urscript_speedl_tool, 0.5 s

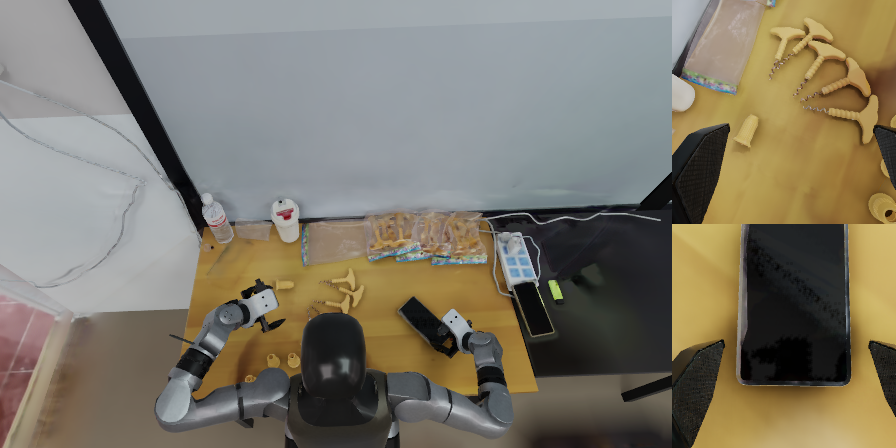R 277 1113 377, -43 78 46, 75 1 66, 81. L -172 930 394, 55 67 49, 41 30 -86, 81. Camera 1152, -2 82 57, 100 2 0

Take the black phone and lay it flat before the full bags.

speedl(in_tool([0.036, 0.001, -0.100, -0.01, -0.01, 0.00]), a=5) # right
rq_move(0) # right
speedl(in_tool([0.000, 0.000, 0.000, 0.00, 0.00, 0.00]), a=5) # left
rq_move(0) # left
